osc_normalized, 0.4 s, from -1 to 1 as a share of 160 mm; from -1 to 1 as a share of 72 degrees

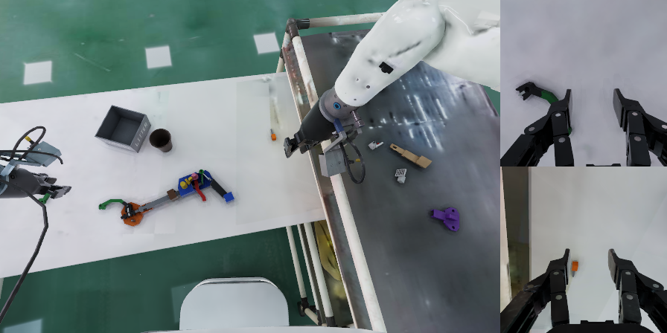R 391 -163 182, 2 10 -99, -31 95 9, 41. L 327 537 55, 21 9 -97, -47 -87 -18, 45. Camera 138 0 809, 32 -6 -95, -2 -100 5

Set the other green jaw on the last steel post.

[0.000, 0.000, 0.000, 0.000, 0.000, 0.000, 0.14, -0.065, 0.273, -0.020, -0.148, -0.222, 0.402, 0.06]
